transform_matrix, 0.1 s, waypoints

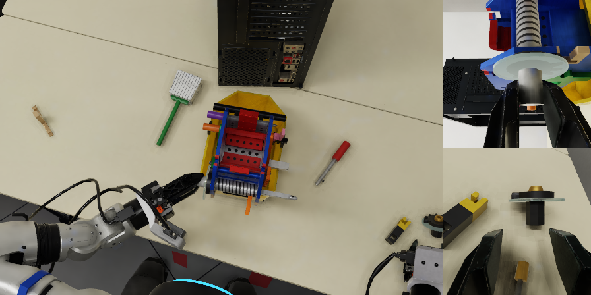R 305 -377 27, 89 -11 -44, 6 -93 35, 42. L 267 72 168, 74 -67 0, 0 0 -100, 18. Camera 81 -28 942, 31 10 -95, 30 -96 0
right matrix: 0.447 0.061 0.892 0.305 0.339 -0.935 -0.106 -0.377 0.828 0.350 -0.439 0.027; gripper: 0.042
left matrix: -0.671 0.002 0.742 0.267 -0.742 -0.003 -0.671 0.072 0.001 -1.000 0.004 0.168; gripper: 0.018

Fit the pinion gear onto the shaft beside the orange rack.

right matrix: 0.439 0.050 0.897 0.304 0.354 -0.927 -0.122 -0.388 0.826 0.371 -0.425 0.033
left matrix: -0.678 0.004 0.735 0.267 -0.735 0.004 -0.678 0.072 -0.005 -1.000 0.000 0.168; gripper: 0.000
